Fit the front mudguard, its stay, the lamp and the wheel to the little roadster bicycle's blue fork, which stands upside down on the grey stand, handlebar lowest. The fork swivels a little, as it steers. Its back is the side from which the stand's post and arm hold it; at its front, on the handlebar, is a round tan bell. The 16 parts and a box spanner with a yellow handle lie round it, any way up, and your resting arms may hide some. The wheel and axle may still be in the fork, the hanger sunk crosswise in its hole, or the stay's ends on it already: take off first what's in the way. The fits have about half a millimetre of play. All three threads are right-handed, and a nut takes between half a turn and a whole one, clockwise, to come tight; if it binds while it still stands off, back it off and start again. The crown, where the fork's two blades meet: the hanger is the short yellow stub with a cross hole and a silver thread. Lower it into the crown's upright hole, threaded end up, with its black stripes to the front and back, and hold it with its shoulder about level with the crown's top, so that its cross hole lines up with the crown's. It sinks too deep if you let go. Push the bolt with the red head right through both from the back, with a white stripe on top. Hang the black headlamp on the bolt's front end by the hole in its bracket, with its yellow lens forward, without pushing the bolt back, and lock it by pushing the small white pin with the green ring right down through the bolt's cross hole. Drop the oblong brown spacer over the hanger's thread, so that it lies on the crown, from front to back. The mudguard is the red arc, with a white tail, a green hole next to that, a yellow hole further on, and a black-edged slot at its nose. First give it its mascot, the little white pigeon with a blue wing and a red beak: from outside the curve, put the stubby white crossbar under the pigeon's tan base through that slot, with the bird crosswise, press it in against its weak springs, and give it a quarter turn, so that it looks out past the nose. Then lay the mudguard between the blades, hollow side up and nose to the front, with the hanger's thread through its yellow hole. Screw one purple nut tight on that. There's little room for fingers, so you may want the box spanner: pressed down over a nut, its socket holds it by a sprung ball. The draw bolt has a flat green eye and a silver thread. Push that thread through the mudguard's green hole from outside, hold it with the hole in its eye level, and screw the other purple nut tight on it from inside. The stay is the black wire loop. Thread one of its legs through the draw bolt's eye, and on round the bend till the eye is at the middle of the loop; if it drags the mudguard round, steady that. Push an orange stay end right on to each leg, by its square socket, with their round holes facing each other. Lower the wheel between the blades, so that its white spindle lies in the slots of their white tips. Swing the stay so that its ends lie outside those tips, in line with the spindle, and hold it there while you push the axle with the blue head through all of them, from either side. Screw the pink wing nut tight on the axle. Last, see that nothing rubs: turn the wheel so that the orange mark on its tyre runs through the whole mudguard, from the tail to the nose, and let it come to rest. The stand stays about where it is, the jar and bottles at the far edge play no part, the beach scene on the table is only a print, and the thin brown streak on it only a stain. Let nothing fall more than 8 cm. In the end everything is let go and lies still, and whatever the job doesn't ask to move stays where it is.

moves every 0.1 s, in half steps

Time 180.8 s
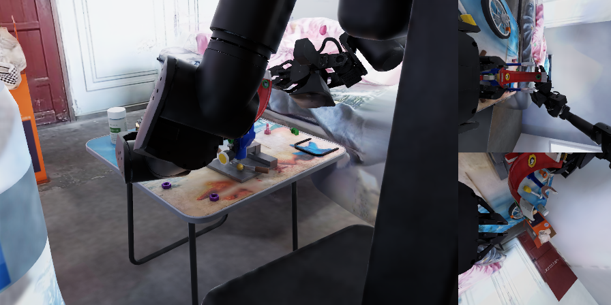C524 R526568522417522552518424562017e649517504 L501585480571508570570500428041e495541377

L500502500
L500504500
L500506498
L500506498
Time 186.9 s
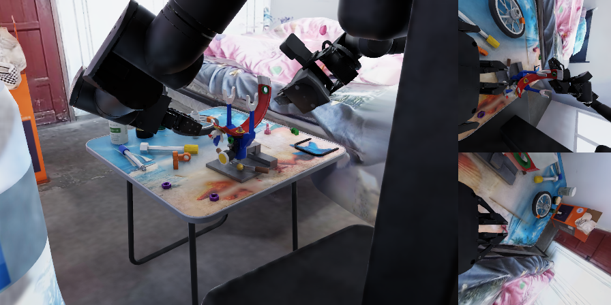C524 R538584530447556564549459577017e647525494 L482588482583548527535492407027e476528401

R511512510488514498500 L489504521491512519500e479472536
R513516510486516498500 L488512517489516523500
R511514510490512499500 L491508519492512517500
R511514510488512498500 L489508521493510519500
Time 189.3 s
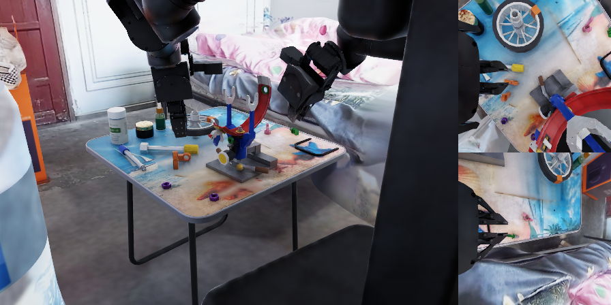C524 R551602538480589541583493555017e636536485 L469601503509600497505496400027e475514425

R505506509494508499500 L501506510502504512500
R503504506494506499500 L499506510503504510500
R503508504492508501500 L494510511504504515500
R505508509492510499500 L496512512502504516500
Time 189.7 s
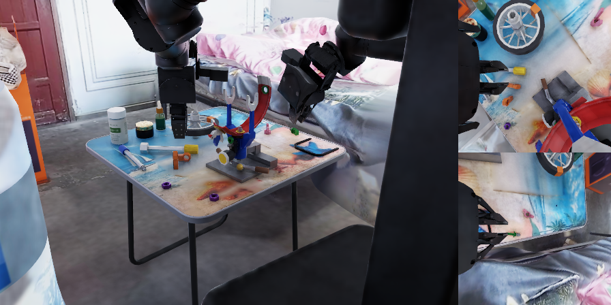C524 R553604539483591538586495551017e634536486 L468602505499600499502499400027e477515426

R505508507492508499500 L499510510502504514500
R501506506494506501500 L499510508503504510500
R503506506494506499500 L499508506503504508500
R501504504494506499500 L499510506501502510500
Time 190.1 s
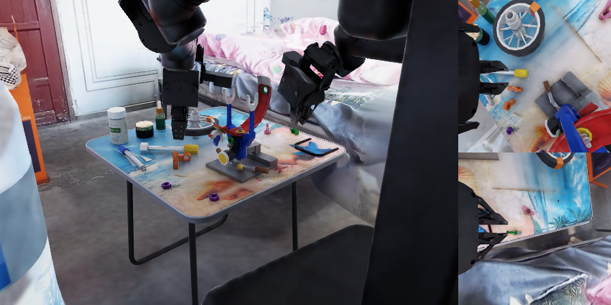C524 R554605540485593534588497547017e633537486 L467604507490600500500500400027e478515427

R501504506496506501500 L501510506501502510500
R501504504496504501500 L501510504501502508500e503496506
R501504504494504499500 L498508502501502506500e499494506
R501504504494504499500 L495504505501504508500
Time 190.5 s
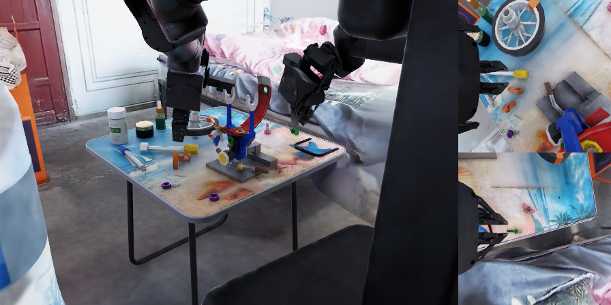C524 R554606540486594531589498545017e632537486 L467606507485599501499501400027e479515428

R501502506 L499504508501502508500
R501504504496504499500 L499506506501502508500
Re491506495 L498504502
R499502504498504502500 L498506502501502504500
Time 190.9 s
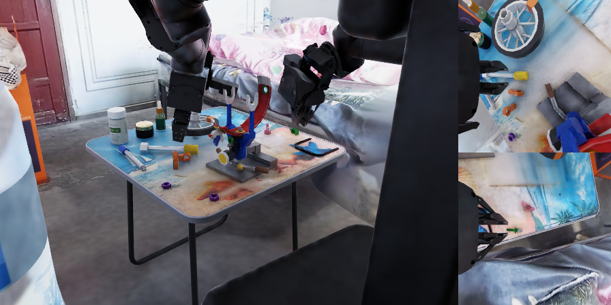C524 R555607541487595529590499543017e630538486 L467606509480598502497501400027e480515429

R500502502496504501500 L497506504501502506500
R504504503496504499500 L499508504501502506500
R502504502496504499500 L499508504501502506500
R501502504496504499500 L498510502501500508500
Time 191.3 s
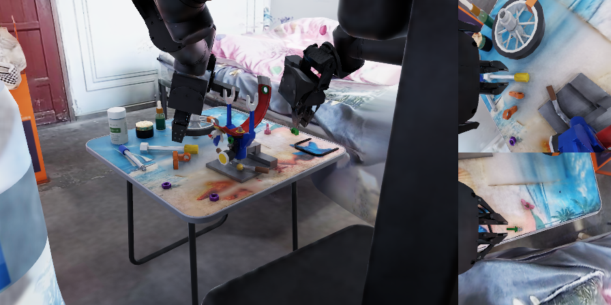C524 R556608541488596527591500540017e629538486 L466607510475597503495502400027e481515430

R501502504496504499500 L500508502501500506500
L502506500
L498504498
hold
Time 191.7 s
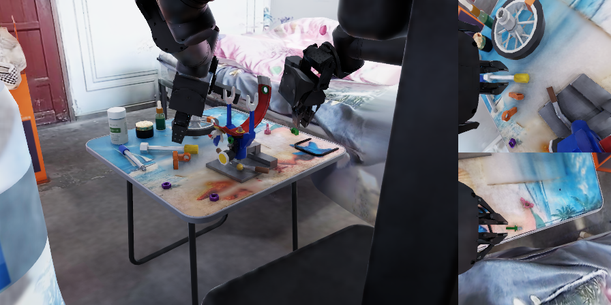C524 R556608542489596526592500539017e629538486 L466607510473596504495503400027e482516431

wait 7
R498508500 L498506500
R498512502 L494512499
R498514502 L496514499
R497512504 L496512499
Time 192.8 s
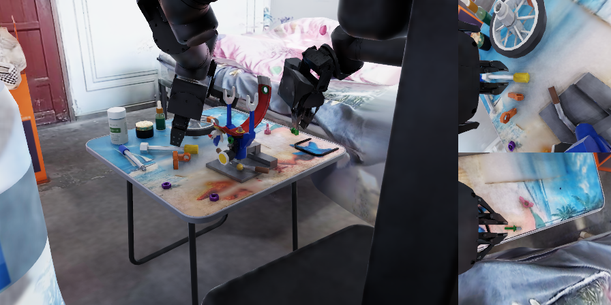C524 R556610542489596526592500539017e628538487 L464610510473596504495503400027e483516431

R498512502 L498510500
R498510502 L498508500
R498508502 L500508500
R498508502 L502508500
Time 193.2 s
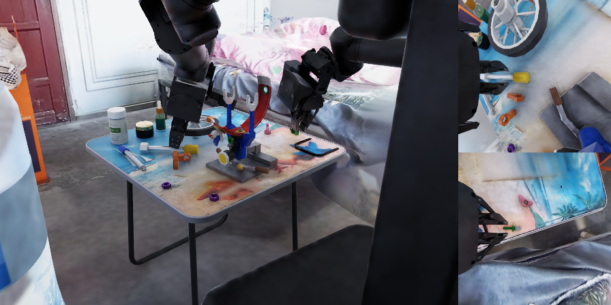C524 R555612543489596526592500539017e627538487 L463611510473596504495503400027e485516432

R498508502 L502508500
R498508502 L502508500
R498508502 L500508500
R498508502 L500508500
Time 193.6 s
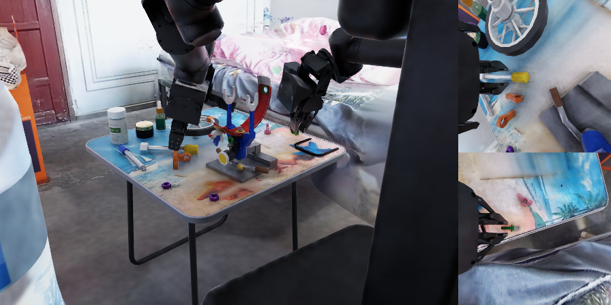C524 R555613543489596526592500539017e627538487 L463613510473596504495503400027e486517433

R498510500 L502508500
R496508499 L502508500
R496506499 L502506500
R496506501 L500506500
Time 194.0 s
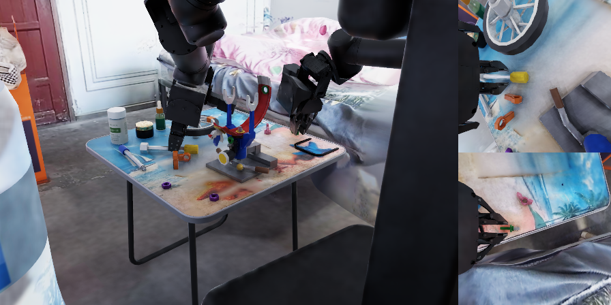C524 R555615543489596526592500539017e626538488 L463614510473596504495503400027e487517434

R498506502 L502506502
R498508502 L502508500
R498508502 L502508500
R498506500 L502506500
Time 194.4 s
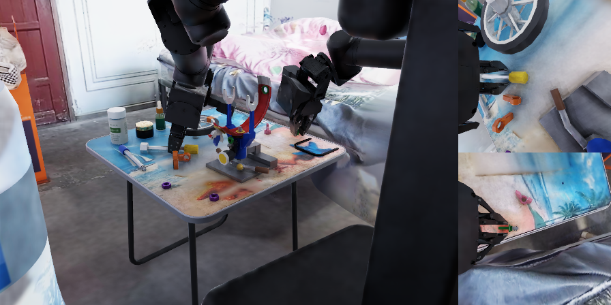C524 R555616544489596526592500539017e626538488 L462616510473596504495503400027e489517435

hold
R498500498500500502482 L502500500500500500473
R498500498500500502482 L502500500500500500473
R500500498500500500490 L504500501500500500483
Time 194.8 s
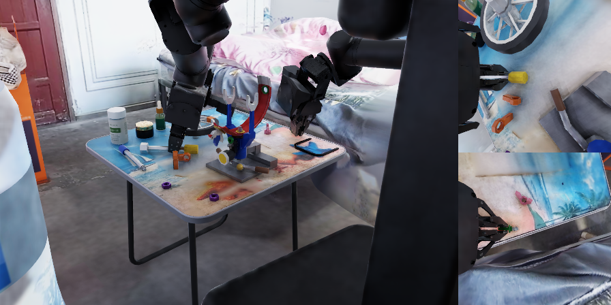C524 R555616544488596526592501539006e626538488 L462616510473596504495503400013e489517435

R500502500500500500494 L504500501500502500488
R500502500500500500494 L504500501500502500488
R500500500500500500494 L504500501500500498487
hold
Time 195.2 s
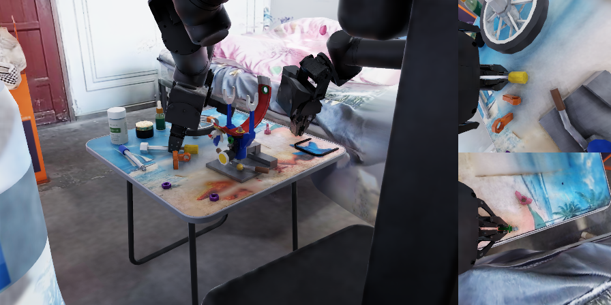C524 R555616544488596526592501539006e626538488 L462616510473596504495503400013e488517435

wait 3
R500490498 L502488502
R500480498 L502476500
R497464496500492500494 L497454494503498492490
R495454491500484500494 L492438487504496482490
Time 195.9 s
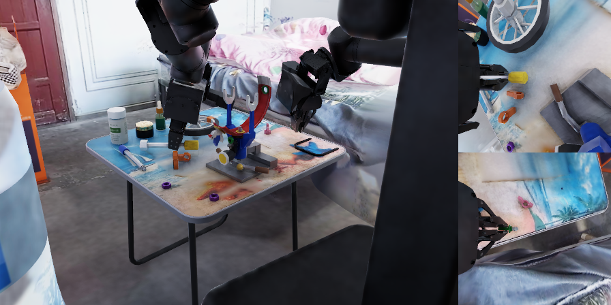C524 R554611542488596524591501542006e627538488 L462611507477597503497502400013e482516430

R495464495502482500494 L488448486507494481490
R496478497502484500494 L495464493506496483490
R495488493502484500494 L498474488504498482490
R493488491500484500494 L492476485504496482490
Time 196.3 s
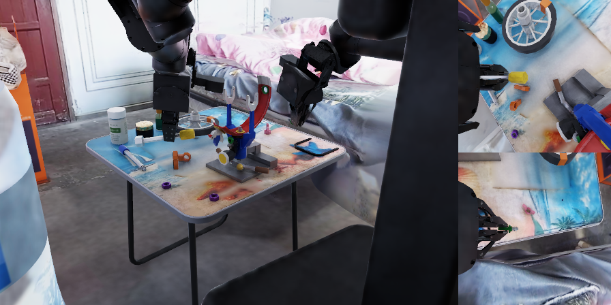C524 R553607541485596524585501552006e628536491 L460604504490599506501506400013e473514422

R495490495500488500494 L493482491504496488490
R494490497500488500494 L497482492504496488490
R495490493500484500494 L498480486502496486490
R493488493502484500494 L488478482502494484490
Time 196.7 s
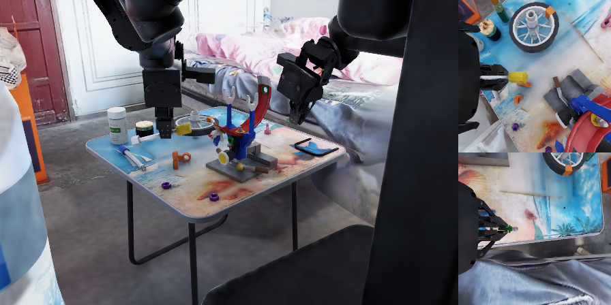C524 R552605540483596522580501560006e629535493 L459601501500600507505507400013e469513417

R495486493502484498494 L492476485504496482490
R495490493500488500494 L493482489504498488490
R495490495500488500494 L493484489503496490490
R495488493500484500494 L498482486502496484490
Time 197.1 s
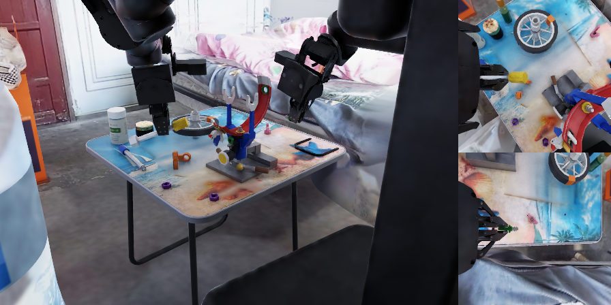C524 R552604538481596520575500566006e630534495 L458598499508599509508509401013e467512414

R493486493500482500494 L491478481502494482490
R495486493502482498494e512478530 L488478482504494484490
R493486493502482498494e512474534 L490478483504492482490
R493486491502480500494 L496478483505492480490
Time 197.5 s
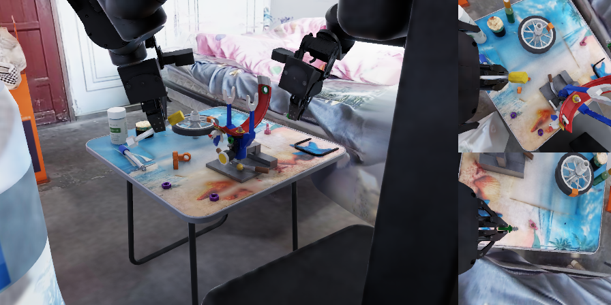C524 R550601536479596518565500576006e631530501 L457593494522597513514510401013e463511408

R491484491500478500494 L492478481505492480490
R495488493500484498494 L494486485504494486490
R493484491502480500494 L494484483505490480490
R490480485500470500494e507464541 L499478478508486471490
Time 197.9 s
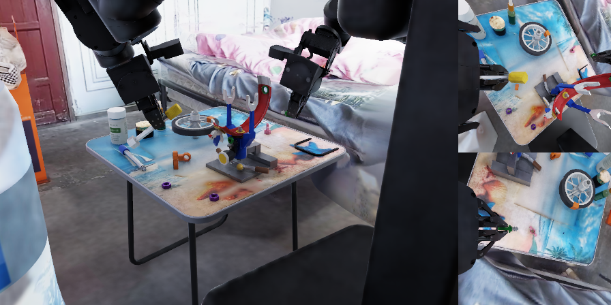C524 R549598534477596515556500583006e632527504 L457590491533593517520511403013e462511404

R490474483500466498494e506454549 L492480471508482469490
R489472488502466498494 L496482473510482469490
R488474486502466498494 L501486476510482471490
R490476485502468498494 L501488478510482473490
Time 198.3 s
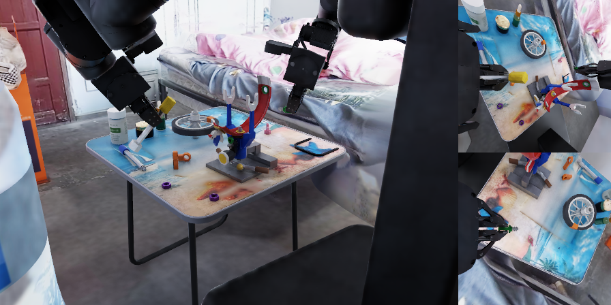C524 R547594531475596509535500594006e632520512 L457586486550582528534511407013e461513397

R491482491502478500494e500466530 L502492486506488483490
R493482491502478500494e500462532 L500492486506486483490
R493480489500472498494 L504486484509482477490
R493484491502480500494 L502492484506488483490
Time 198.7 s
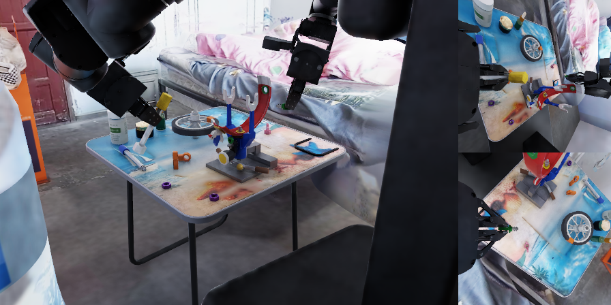C524 R545590528474596504517500599006e631513518 L457584482558571539547510412013e462515390

R493482491502480500494 L504492486506488483490
R494482485500472498494e492464527 L504486484509482479490
R493484491500480498494e491464525 L500492482506486487490
R493482495502480500494 L504490484508484485490
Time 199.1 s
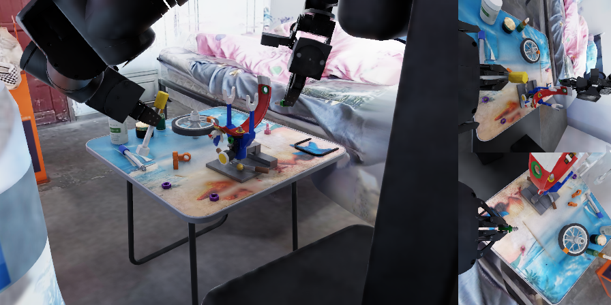C524 R544587525474597500502500600006e629508522 L458581479562561549557508418013e462516383

R491480489502472500494 L508484485511478479490
R493484489502478500494 L504494482506484487490
R491482489500480500494 L508494485508486487490
R492480487500474498494 L510488487512478483490
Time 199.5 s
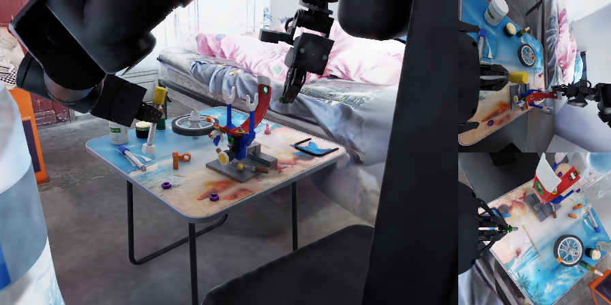C524 R542583523475597496486500599006e628503525 L458579477560550562569506428013e464517375

R493482491502480500494 L506498483506484489490
R493484489502478500494e492468517 L516500488508484489490
R494482487500472498494e489464519 L517498492512476485490
R493484491500480498494 L518506486506484489490
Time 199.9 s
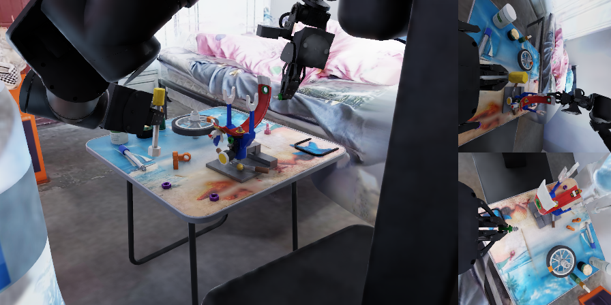C524 R541580520476597492470500595006e626498528 L461580474555541573579503439013e466517367

R495484493502482500494 L521508493505486493490
R493484489500478500494 L520506501509480493490
R494484487500478500494 L527514496507480491490
R495486491500482500494 L527514496507482493490e526518475
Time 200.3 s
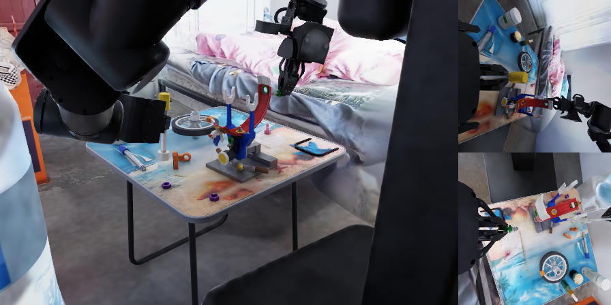C524 R539577518477597489457500590006e625495529 L464582473546535582587502450013e470519362

R497488492500484500494 L522510499507484495490e525518479
R497488494500484500494 L522510501507486495490
R497490492500486500494 L520510503506488497490
R499492494500488498494 L518508502504490497490
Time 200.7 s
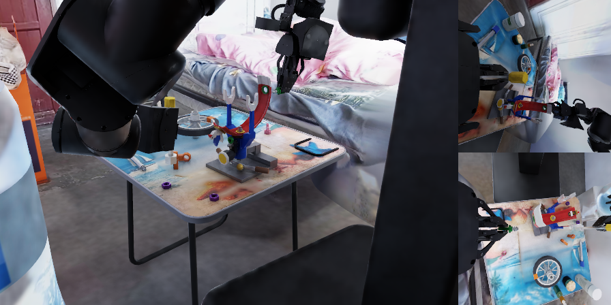C524 R538575517478597487449500586006e624493530 L467584473539531587591501459013e473522359

R499492494500490498494 L514510500503492496490
R497492496500490500494 L510510501502494498490
R497494494500490500494 L510510501502494498490
R499496496500492500494 L508510501
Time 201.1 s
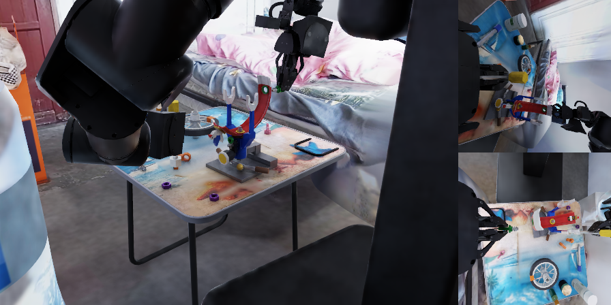C524 R538574516480597486443500582006e623491531 L469586474535529589593501464013e476523358

R499496494500492500494 L506510501502496498490
R499494494500492500494 L504510501
R499496494500494500494 L506512499502496498490
R499496496500494500494 L504508501
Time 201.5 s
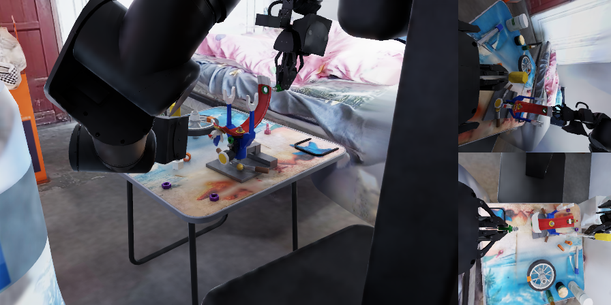C524 R538573515480597485440500580006e623490531 L470587474533527591594500466013e477525358

R499496496 L506508501500496500490
R499496496500494500494 L504506501
R499498496 L508504501
R499498496500494500494 L504504503
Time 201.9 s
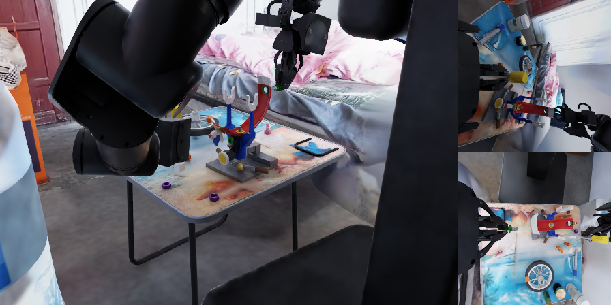C524 R537572515481597484437500577007e622489531 L471589474531527591595500468013e478525358

R499496496500494500494 L502508502
R499496494500494500494 L502510500
R499496494500494500494 L502508502
R499496494498492500494 L502506502
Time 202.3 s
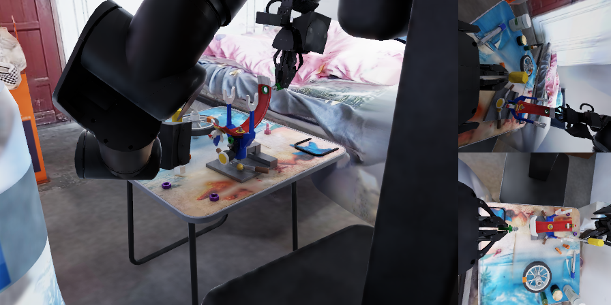C524 R537571514481597484434500575007e622489532 L471591473531527591595500468013e479526359

R499496496498492500494 L500506502
R500496498 L500506502
L502504502
hold
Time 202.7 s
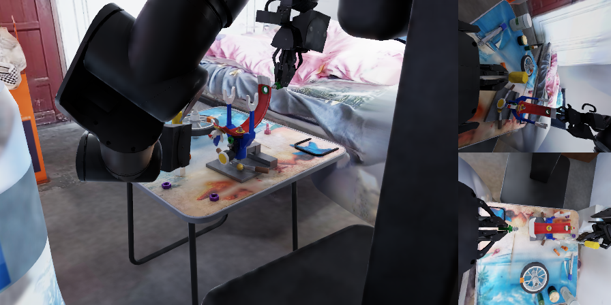C524 R536571513482597483432500573007e622488532 L471592473531527591595500468013e479527360

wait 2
L500502502
L500506502
L498508500
L500508500500500498490
